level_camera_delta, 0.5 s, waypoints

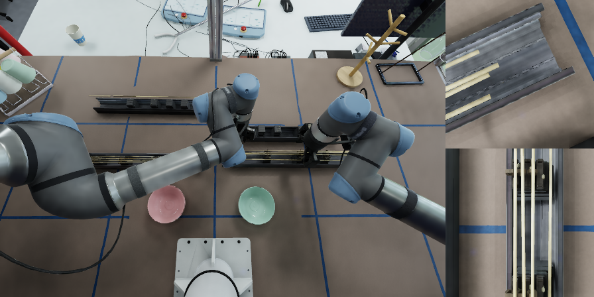R 311 701 262, 0 100 0, 0 0 -100, 79. L 69 763 352, -3 100 -6, -91 -1 41, 88. Camera 808, 2 93 37, 100 -2 0

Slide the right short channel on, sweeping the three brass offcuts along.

R595480511500500500501 L500522497499500500499
